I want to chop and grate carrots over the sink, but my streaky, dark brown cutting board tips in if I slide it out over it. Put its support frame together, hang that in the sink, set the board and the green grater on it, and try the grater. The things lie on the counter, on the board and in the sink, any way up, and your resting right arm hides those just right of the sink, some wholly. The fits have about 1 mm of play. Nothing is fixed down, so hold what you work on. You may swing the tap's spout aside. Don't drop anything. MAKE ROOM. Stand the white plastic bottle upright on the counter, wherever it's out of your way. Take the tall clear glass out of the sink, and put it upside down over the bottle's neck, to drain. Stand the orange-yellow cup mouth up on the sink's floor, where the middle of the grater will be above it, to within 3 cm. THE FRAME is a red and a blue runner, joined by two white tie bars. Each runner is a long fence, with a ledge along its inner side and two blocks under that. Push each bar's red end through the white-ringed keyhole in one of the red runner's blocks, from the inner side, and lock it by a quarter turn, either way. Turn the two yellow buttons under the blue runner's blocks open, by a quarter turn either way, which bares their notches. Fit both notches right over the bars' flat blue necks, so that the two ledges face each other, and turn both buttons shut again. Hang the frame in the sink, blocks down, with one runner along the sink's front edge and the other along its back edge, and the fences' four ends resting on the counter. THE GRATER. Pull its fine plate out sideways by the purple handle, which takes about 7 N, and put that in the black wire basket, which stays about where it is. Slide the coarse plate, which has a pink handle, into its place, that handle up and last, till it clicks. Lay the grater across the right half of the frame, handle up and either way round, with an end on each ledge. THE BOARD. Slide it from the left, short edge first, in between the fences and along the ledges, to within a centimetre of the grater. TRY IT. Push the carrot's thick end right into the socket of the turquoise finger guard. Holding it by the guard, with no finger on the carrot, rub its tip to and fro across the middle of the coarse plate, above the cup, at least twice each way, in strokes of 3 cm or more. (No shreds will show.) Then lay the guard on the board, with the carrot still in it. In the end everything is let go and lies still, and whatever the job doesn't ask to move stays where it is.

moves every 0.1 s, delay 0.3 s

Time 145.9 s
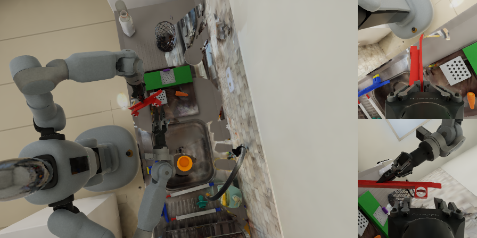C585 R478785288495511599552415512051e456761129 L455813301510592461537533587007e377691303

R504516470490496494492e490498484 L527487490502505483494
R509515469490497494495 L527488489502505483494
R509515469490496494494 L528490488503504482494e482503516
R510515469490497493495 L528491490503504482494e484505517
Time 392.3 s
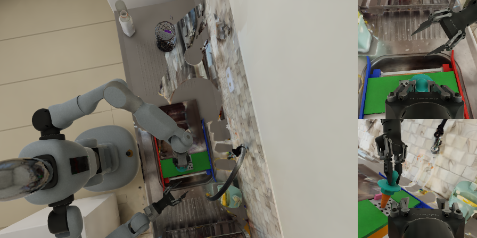C585 R511836190579516559560462429063e380816091 L506839212504587451401499490027e435746304

L489495519504504484490e477479526
L488499519505504483490e476479524
L487501521506504482490
L487502521505504482490
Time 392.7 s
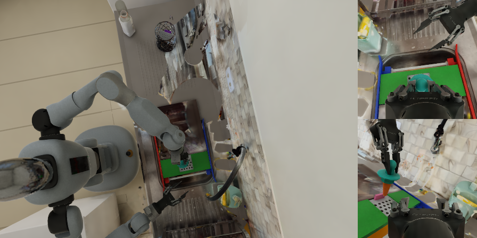C585 R511836190579516559560462429063e380816091 L507834219519587455402517491027e429740312

L486503519505504482490
L487504520505504482490
L487505519505504482490e481493517
L488506520505503482490e483494514
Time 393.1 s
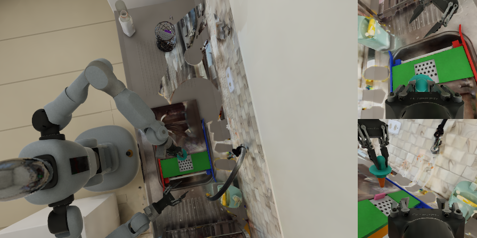C585 R511836190579516559560462429063e380816091 L505835229540583461410543498027e420734321

L488507520505503482490
L488509521505503483490
L488510521505503483490
L488511521505503483490
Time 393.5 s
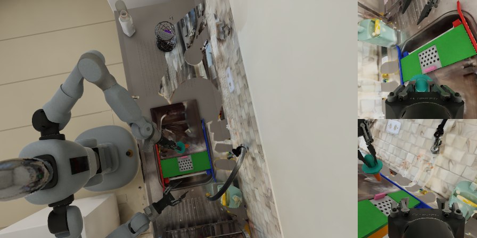C585 R511836190579516559560462429063e380816091 L502837239560572465425566505027e413734329

L489513521504503483490e499511507
L490514521504503484490e503511503
L493509513503502490490
L495509508502501493490
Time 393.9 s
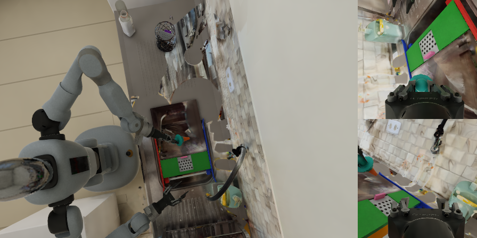C585 R511836190579516559560462429063e380816091 L499840249576556468445582514027e410738334

L499506507501501492490
L497509508501500495490e508504494
L501507505e510499490
L503505500
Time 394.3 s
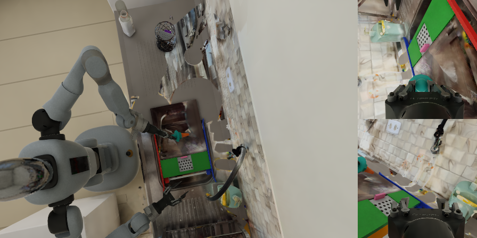C585 R511836190579516559560462429063e380816091 L496845254583545467459589519027e412742335

L503505501
L502504500
L503503498e510497489
L503503498e511495486
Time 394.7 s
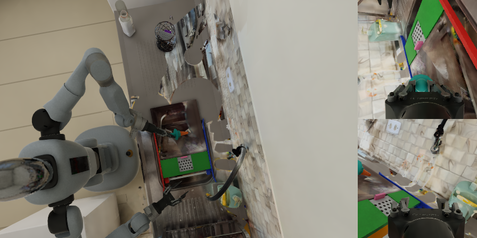C585 R511836190579516559560462429063e380816091 L496849256584543468461590520027e415744333

L503502499
L504501500
L503501499
L502499499e506497491
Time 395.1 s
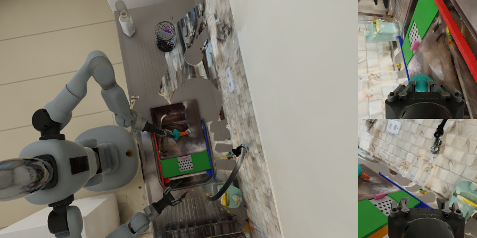C585 R511836190579516559560462429063e380816091 L495852256584543468461590520027e418744330

L502499499e506496492
L502499499
L502499499
L501499499
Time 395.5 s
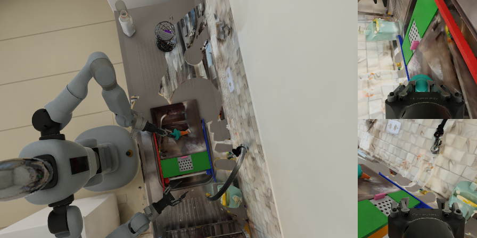C585 R511836190579516559560462429063e380816091 L496853256585543468462590520027e419744328

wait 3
L501499500500500499519
L501499500500500499519
L500499500500500500517
L500499500500500500505
hold
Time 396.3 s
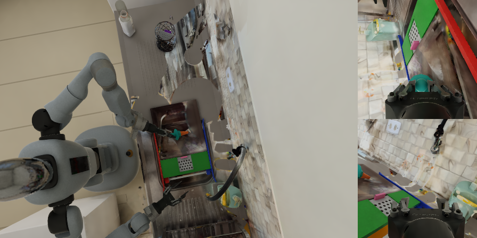C585 R511836190579516559560462429063e380816091 L496853256585543468462590520033e420744328

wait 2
L497498501
L493496502
L484492506
L477490508e491483500
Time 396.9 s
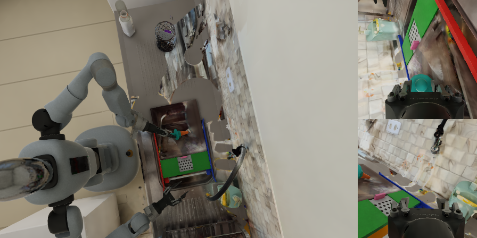C585 R511836190579516559560462429063e380816091 L496852256585542468462590520044e420743328

L473487509e490478499
L471486508
L472482508
L474479508
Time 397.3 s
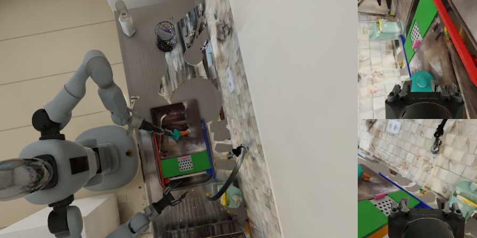C585 R511836190579516559560462429063e380816091 L490849259585542468463591520044e416739329

L478477507e480471498
L479478506e481469494
L485483503
L489489502
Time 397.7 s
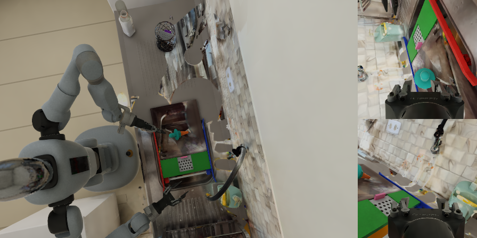C585 R511836190579516559560462429063e380816091 L481841262585542468463591520044e409730331

L494496502
L497499501e500496496
Le502498496
hold
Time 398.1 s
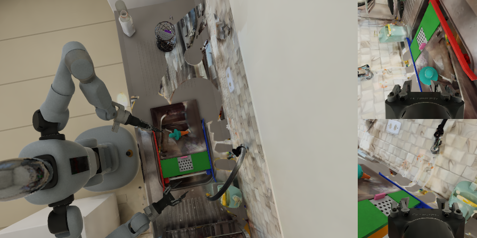C585 R511836190579516559560462429063e380816091 L476834264585542468463591520044e403722329

hold
hold
hold
hold
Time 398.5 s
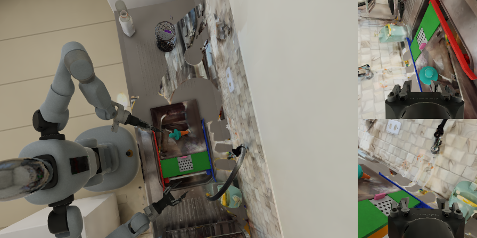C585 R511836190579516559560462429063e380816091 L475834264585542468462591520044e403721329

hold
hold
hold
hold
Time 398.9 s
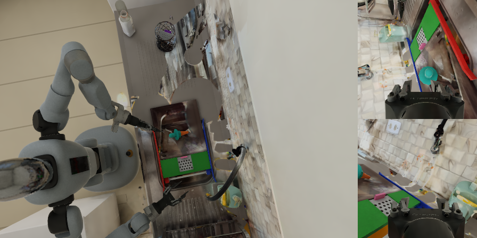C585 R511836190579516559560462429063e380816091 L475834264585542468462590520044e403721329

hold
hold
hold
hold
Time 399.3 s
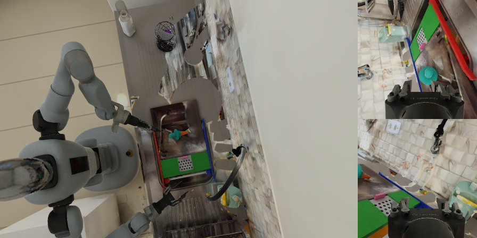C585 R511836190579516559560462429063e380816091 L475834264585542468462590520044e403721329

hold
hold
hold
hold
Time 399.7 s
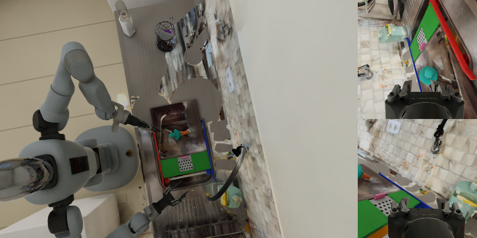C585 R511836190579516559560462429063e380816091 L475834264585542468462590520044e403721329

done
